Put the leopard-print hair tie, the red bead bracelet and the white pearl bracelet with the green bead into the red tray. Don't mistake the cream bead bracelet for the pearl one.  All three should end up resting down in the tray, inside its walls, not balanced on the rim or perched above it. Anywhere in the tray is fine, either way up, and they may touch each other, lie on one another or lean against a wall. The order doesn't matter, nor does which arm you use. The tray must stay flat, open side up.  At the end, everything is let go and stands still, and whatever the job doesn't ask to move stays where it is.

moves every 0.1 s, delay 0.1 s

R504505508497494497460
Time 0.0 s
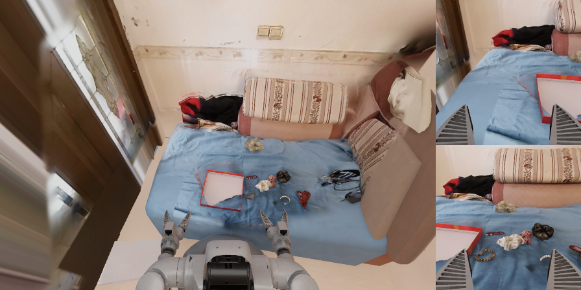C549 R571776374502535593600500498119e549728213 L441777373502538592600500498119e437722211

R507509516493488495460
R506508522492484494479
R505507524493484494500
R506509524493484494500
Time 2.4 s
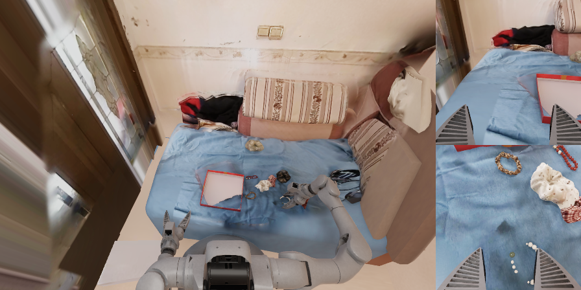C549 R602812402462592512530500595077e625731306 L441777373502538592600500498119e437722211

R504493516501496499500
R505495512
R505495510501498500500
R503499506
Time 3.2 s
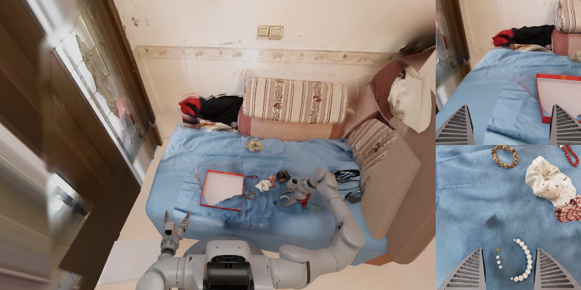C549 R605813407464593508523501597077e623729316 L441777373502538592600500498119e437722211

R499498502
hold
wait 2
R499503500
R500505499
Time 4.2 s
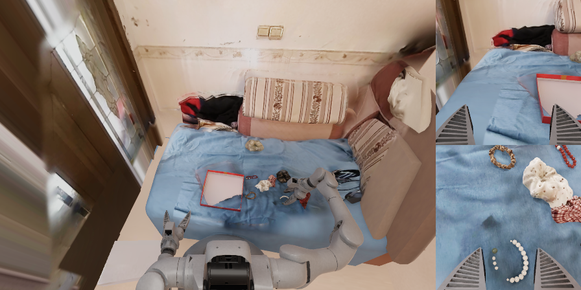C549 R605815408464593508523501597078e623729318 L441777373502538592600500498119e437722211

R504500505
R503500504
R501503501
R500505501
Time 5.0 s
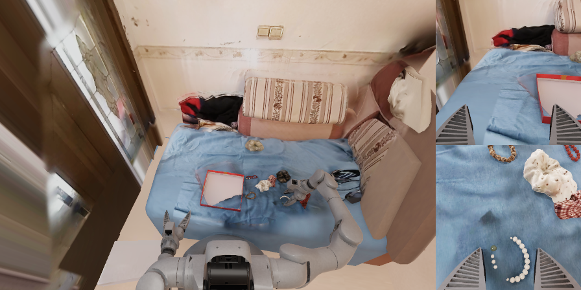C549 R606819408464593508523501597078e623728318 L441777373502538592600500498119e437722211

R500500500500500500500
R500500500
R501498501
R502498501
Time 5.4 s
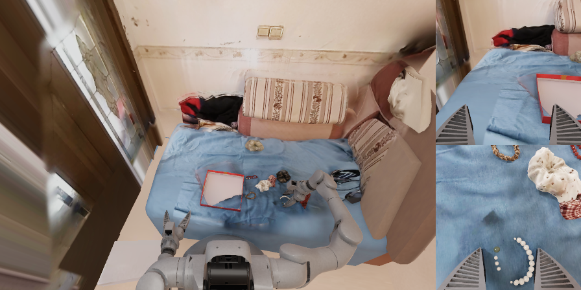C549 R605819407463593507522502597078e623729318 L441777373502538592600500498119e437722211

R502499501
R502499501
R501499501501500500472
R501500501501500500472
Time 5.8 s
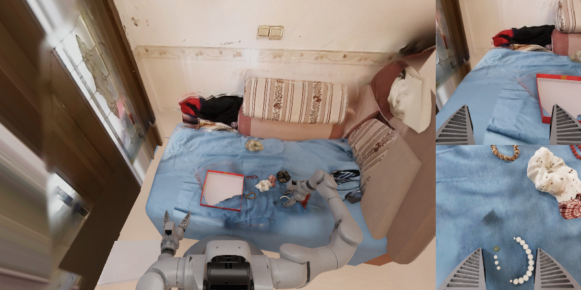C549 R606818407464593507523502597070e623728318 L441777373502538592600500498119e437722211

R500501500500500500488
R499501500500500500495
R500501499500500500495
R500501499500500500495
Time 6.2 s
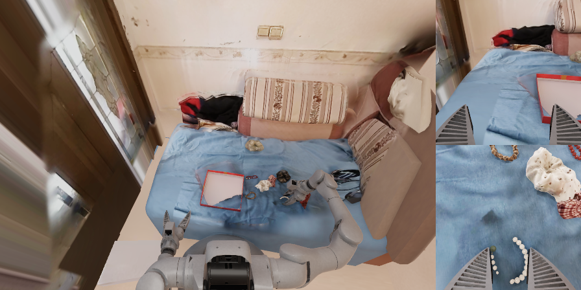C549 R606818407464593507523501597055e623728318 L441777373502538592600500498119e437722211

R500501500500500500505
hold
R500497499
R500493499
R500481500500500500490
R500470501
R500465502
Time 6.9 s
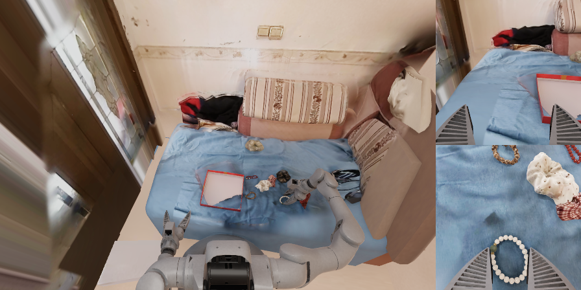C549 R606814407464593507522501597055e624726317 L441777373502538592600500498119e437722211

R500464501
R501477501
R502486505
R500498500
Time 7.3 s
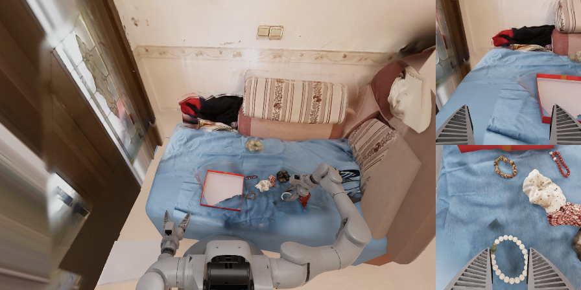C549 R606803408464593507522501597055e626720317 L441777373502538592600500498119e437722211

hold
hold
hold
hold
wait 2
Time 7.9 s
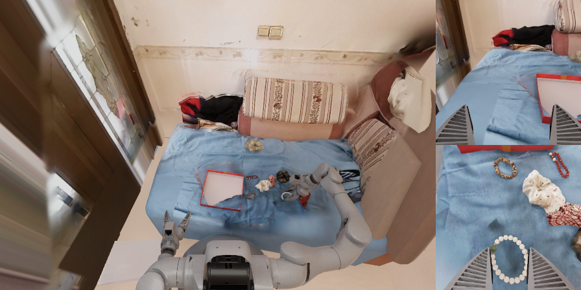C549 R606803407464593507522501597055e626720317 L441777373502538592600500498119e437722211

hold
R489494501
R479488502
R471485504500503500490
R468484505501505500490
R469486503501505500490
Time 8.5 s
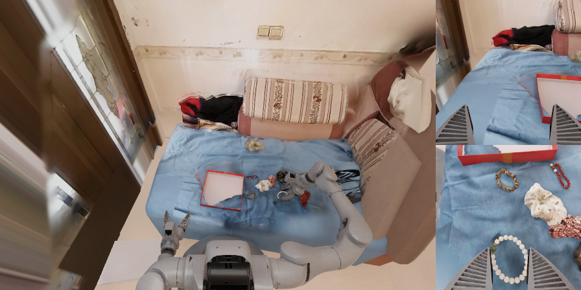C549 R597799408464593508525502597055e627719317 L441777373502538592600500498119e437722211

R469488503500505500490
R467489503500505500490
R463489504501505500490
R477493503501503500490
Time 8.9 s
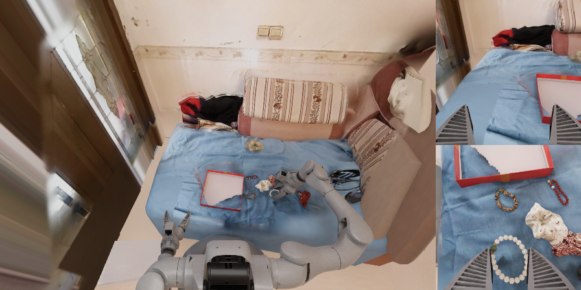C549 R584795408465593510532501595055e627718318 L441777373502538592600500498119e437722211

R476495503500503500490
R468494504500505500490
R461493504501505501490
R476495503
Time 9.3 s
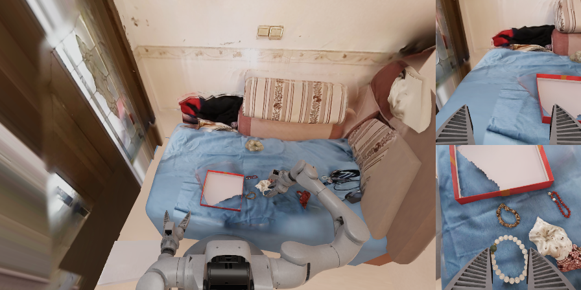C549 R573793409465593513538501593055e625720321 L441777373502538592600500498119e437722211

R475497502500503500490
R468497503500504500490e491502517
R460495504501504500490e488503520
R476494505
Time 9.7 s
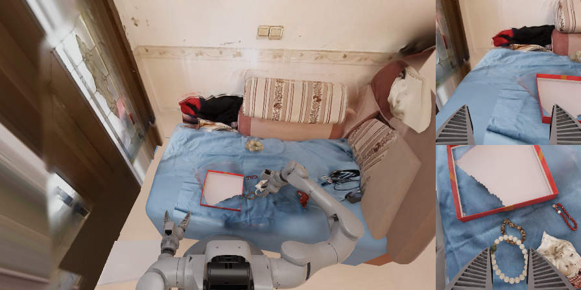C549 R562793410466593515543501590055e622721326 L441777373502538592600500498119e437722211

R475497502500503500490
R468499503500505500490
R460499503500505500490
R474501500
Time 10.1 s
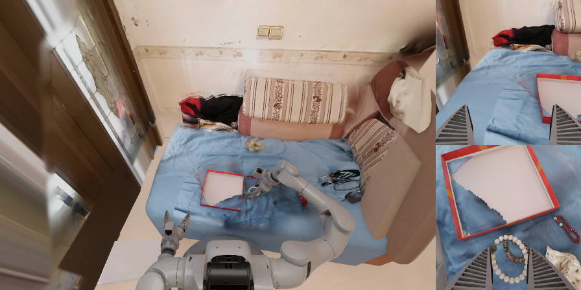C549 R551792412468593517548500588055e617724333 L441777373502538592600500498119e437722211

R474502500500502501490
R468503503501504501490
R466500510502506499490
R479495512503504499490e492482518
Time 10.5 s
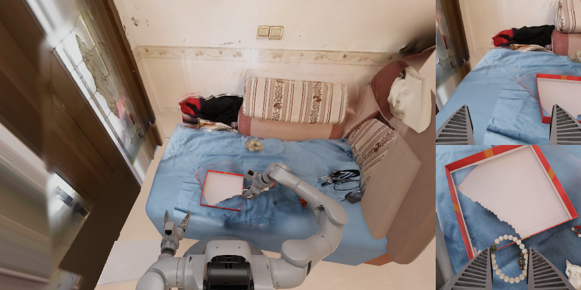C549 R538795409467593516552503585055e612723339 L441777373502538592600500498119e437722211

R478498512503503499490
R471505509502504500490
R465513503500504500490
R478510501
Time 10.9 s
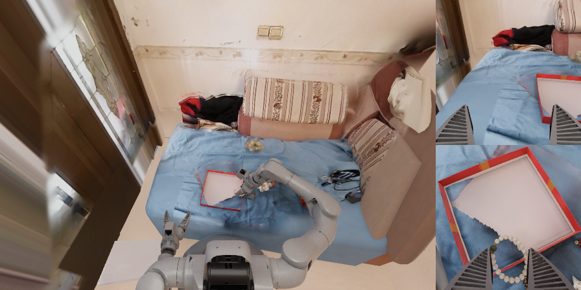C549 R528796413469593521557501582055e607721345 L441777373502538592600500498119e437722211

R481516499500503500490
R478523500500505500490e489506506
R473525499499504500490e488502507
R483508507
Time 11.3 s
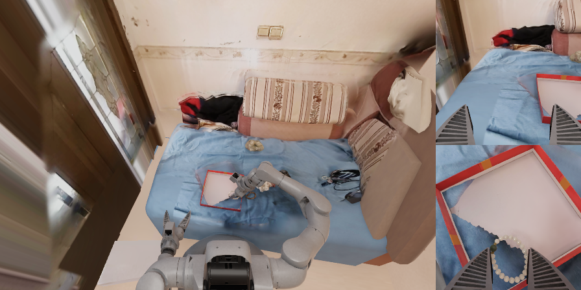C549 R520805412471593521562501579054e601725348 L441777373502538592600500498119e437722211

R487507506502502501490
R490514502
R490518498e499496502
R493514500500501500490e500492504
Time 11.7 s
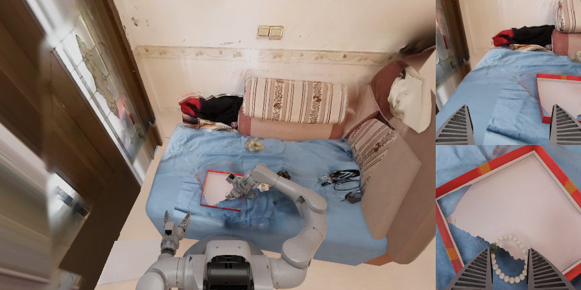C549 R515810413471593523563501577054e599726349 L441777373502538592600500498119e437722211

R493500508
R495502505
R496506501
R497507502e500494503
